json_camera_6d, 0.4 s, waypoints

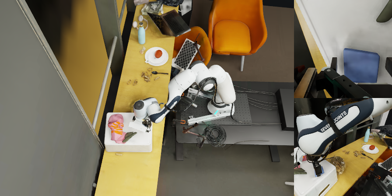R -36 218 2024, 4 51 86, -93 -30 22, 78. Camera 2082, -1 -45 -89
{"arm": {"position": [-0.036, 0.218, 2.024], "rotation": [-0.367, 0.810, -0.458, -0.929, -0.296, 0.221], "gripper": 0.078}}

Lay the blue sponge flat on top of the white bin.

{"arm": {"position": [-0.036, 0.207, 2.006], "rotation": [-0.367, 0.809, -0.459, -0.929, -0.296, 0.221], "gripper": 0.078}}
